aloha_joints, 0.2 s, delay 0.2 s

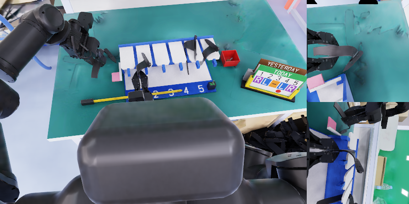R joints -19 -16 61 -95 -20 5 -56, 525 23 99, 99 6 -9, 7 -99 10, 5. L joints -83 31 -77 -56 107 69 33, 621 205 75, 29 -2 -96, -24 -97 -5, 32. Camera 5 4 775, 50 -4 -87, -7 -100 0
[-1.449, 0.547, -1.349, -0.982, 1.861, 1.208, 0.576, 0.30, -0.333, -0.278, 1.072, -1.662, -0.357, 0.093, -0.981, 0.04]

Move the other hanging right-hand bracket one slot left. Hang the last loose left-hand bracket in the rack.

[-1.449, 0.547, -1.349, -0.982, 1.861, 1.208, 0.576, 0.00, -0.421, -0.263, 1.083, -1.568, -0.421, 0.060, -0.947, 0.00]
